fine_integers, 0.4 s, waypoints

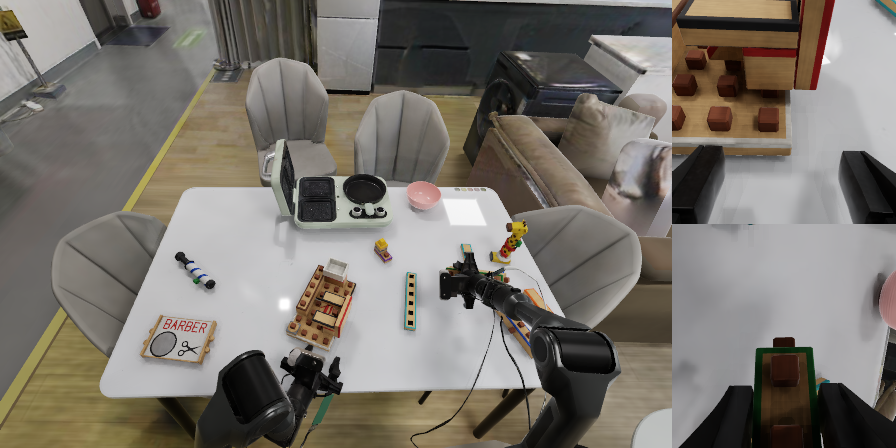R 473 -313 82, 74 1 -67, 67 1 74, 31. L 259 85 29, 81 -37 -45, -41 -91 1, 59. Camera -74 79 875, 69 -4 -73, -3 -100 2
47346,-31343,8206,17149,17455,7715,3140,25949,8458,2866,24432,-5242,15008,5931

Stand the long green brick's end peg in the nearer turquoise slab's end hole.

49680,-28498,9098,12138,20186,4228,1710,26064,8440,3149,24281,-5204,15203,5946
